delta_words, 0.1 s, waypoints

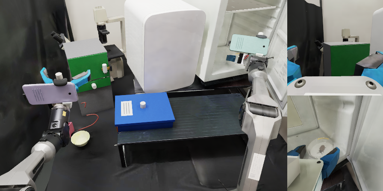R 486 492 931, 30 36 88, 95 0 -32, 100. L -307 412 714, -7 -28 96, 100 2 8, 135. Camera 744, 0 61 79, 100 1 0

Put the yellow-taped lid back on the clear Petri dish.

R left 2 up 35 near 4 tipaway 2 tipright 1 open 1 L right 0 tipaway 0
